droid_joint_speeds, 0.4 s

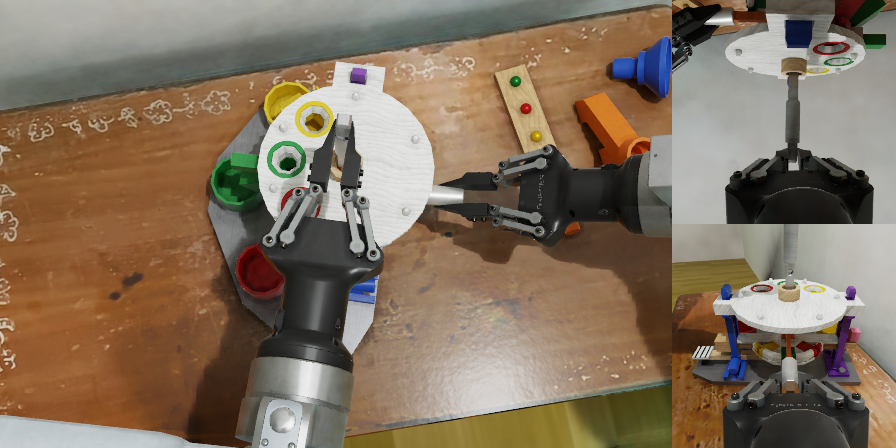R joints 10 38 -79 77 62 13 -44, 517 -100 86, 13 85 -51, 99 -14 1, 19. L joints -5 -57 77 -123 112 14 86, 525 1 256, 98 -15 -13, 14 99 -3, 12. Camera 308 -7 864, 23 2 -97, 0 -100 -2

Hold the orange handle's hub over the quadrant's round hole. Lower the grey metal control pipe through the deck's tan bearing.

[0.00, 0.01, 0.00, -0.01, 0.00, 0.00, 0.00, 1.00, 0.22, 0.04, -0.20, 0.01, 0.11, -0.15, -0.07, 1.00]
